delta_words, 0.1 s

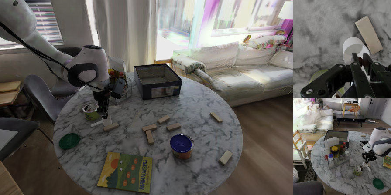R -203 502 546, -1 100 -2, -3 -2 -100, 12. Camera 565, 1 58 82, 100 -1 0

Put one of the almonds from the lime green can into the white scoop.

R right 4 down 10 away 5 tipaway 1 open 13
